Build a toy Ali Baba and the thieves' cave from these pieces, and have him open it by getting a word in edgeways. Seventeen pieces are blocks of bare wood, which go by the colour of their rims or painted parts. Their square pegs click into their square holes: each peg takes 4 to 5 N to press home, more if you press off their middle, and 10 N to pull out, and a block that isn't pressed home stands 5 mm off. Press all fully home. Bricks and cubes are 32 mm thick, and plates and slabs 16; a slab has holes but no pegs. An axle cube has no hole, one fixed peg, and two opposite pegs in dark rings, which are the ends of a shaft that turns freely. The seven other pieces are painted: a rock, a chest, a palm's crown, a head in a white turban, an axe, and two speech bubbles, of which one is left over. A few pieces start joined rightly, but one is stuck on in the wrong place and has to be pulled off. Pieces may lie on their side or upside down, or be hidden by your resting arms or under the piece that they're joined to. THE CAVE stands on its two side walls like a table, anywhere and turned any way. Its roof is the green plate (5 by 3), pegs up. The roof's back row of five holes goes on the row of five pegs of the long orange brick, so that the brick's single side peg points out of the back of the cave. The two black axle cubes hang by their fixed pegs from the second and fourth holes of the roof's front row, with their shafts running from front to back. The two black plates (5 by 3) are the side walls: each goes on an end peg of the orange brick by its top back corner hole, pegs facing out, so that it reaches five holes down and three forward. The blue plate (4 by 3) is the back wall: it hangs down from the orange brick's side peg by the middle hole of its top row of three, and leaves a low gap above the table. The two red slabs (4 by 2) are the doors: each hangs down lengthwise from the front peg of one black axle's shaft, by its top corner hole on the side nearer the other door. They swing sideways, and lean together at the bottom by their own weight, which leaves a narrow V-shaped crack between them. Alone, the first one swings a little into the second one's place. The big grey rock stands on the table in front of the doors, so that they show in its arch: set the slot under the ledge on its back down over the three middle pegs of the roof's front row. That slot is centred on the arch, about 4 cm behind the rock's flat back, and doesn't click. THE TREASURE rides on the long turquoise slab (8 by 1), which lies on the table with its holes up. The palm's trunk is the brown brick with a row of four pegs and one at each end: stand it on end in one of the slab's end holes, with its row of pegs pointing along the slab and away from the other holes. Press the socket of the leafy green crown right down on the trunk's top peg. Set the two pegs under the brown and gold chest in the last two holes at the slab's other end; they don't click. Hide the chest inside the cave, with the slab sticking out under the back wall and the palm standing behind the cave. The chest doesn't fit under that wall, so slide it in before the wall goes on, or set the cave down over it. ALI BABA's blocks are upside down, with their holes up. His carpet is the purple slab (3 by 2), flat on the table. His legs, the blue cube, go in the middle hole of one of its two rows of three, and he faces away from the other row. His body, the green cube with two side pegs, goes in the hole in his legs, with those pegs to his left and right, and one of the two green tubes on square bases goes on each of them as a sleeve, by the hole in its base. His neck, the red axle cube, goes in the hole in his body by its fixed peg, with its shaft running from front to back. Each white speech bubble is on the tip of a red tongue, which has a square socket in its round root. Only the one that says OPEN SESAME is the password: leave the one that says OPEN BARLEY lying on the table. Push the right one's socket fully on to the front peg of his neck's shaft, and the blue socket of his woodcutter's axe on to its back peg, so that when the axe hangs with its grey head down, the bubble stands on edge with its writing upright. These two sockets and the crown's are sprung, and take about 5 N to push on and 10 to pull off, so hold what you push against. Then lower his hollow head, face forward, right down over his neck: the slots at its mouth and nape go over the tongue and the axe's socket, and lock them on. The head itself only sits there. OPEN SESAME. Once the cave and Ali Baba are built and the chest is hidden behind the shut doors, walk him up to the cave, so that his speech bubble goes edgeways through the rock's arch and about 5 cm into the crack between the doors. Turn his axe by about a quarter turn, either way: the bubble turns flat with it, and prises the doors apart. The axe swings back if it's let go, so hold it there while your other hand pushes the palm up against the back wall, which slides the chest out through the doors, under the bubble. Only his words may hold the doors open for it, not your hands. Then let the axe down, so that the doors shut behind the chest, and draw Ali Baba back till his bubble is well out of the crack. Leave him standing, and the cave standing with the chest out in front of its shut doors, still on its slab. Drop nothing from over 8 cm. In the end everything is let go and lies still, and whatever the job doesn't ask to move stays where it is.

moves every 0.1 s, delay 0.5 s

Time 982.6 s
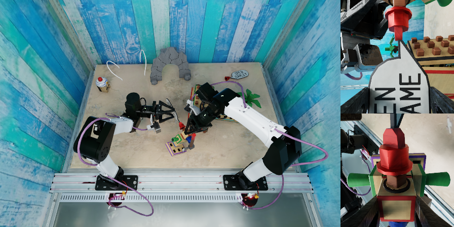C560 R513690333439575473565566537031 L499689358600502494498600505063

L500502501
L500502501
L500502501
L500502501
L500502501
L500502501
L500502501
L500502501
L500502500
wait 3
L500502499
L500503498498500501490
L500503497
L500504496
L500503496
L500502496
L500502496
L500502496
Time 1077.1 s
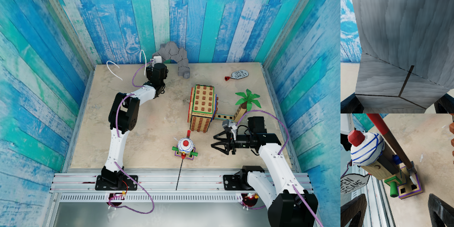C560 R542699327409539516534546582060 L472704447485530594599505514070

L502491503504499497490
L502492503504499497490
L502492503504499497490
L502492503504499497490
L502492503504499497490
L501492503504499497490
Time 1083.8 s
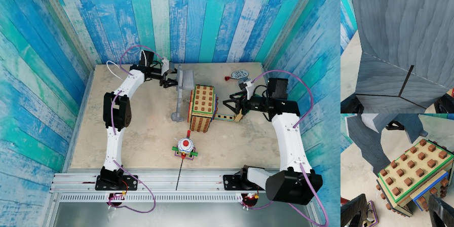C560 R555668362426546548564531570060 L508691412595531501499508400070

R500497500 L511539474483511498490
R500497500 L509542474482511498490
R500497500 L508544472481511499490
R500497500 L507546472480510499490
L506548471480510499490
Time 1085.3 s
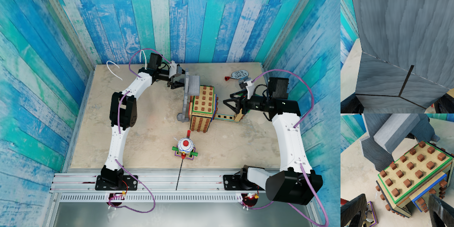C560 R555667363426546549565530570060 L517694413596527499493522403070

L504549468476510501490
L504545469477510501490
L502533472480508500490
L497517476483507499490
L495510479484506498490
L495506481485506498490
L495506481485506498490
L495506481485506498490
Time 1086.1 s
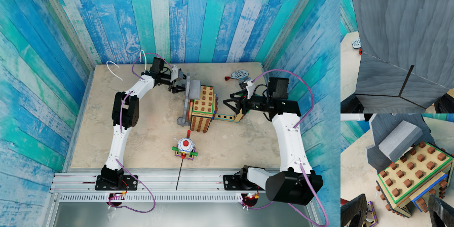C560 R555667362426546549565530570060 L519703411596529494490515402070

L495506481485506498490
L495506481485506498490
L495506482486505498490
L495507485488504499490
L496506488490503500490
L496507489490502501490
L496507490491502501490
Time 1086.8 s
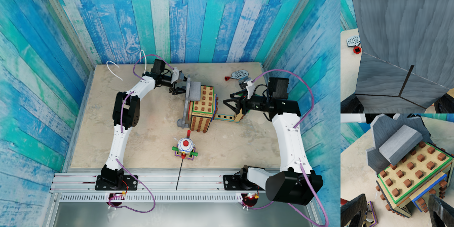C560 R555667362426546549565530570060 L519705409596528491488511401070

L496507491491502501490
L496507491491502501490
L496506491491502500490
L496504492492502500490
L496503492493502500490
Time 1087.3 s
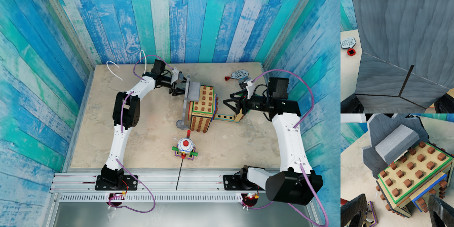C560 R555667362426546549565530570060 L519705407596527488486509401070

L497503492493502500490
L497503492492501500490
L496503492492501500490
L496503492492501500490
L496503492492501500490
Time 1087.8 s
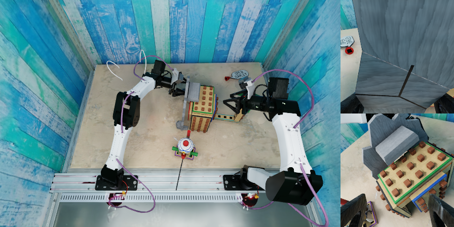C560 R555667362426546549565530570060 L519706407596527488485507401069

L497504492492501500490
L497503492492501500490
L497503493493501501490
L497503493493501501490
L497503493493501501490
L497502494493501501490
L497502494494501500490
L498502494494501500490
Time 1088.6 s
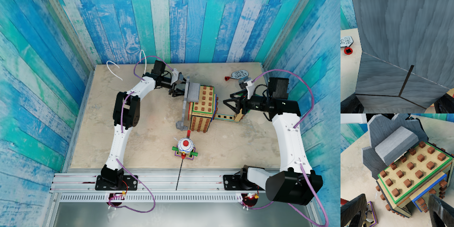C560 R555667362426546549565530570060 L519706406596526487485507401069

L498501494494501500490
L498502494494501500490
L498502495494501500490
L498502495494501500490
L498502495494501500490
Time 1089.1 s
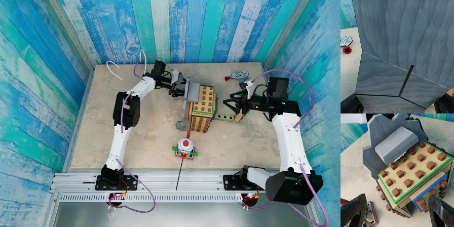C560 R555667362426546549565530570060 L519706406596526486484506401069

L498502495494501501490
L498502495494501501490
L498502496495501501490
L498501497496500500490
L499499497
L499499497
L499499497
L499499498
L500500497
L501502497
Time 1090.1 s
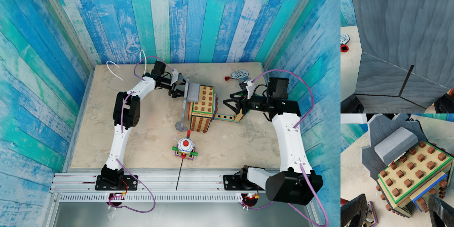C560 R555667362426546549565530570060 L518707405595527485484503401069

L502504497498501498490
L503505497498501498490
L503506496497500498490
L504507496497500498490
L505508495497500499490
L507503496
L508502496499501498490
L508503495498501498490
L506504494498501498490
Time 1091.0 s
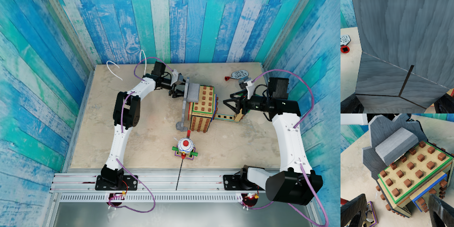C560 R555667362426546549565530570060 L519708405596525486485503401069

L504503495
L503502496
L503500496
L503500496
L503501495
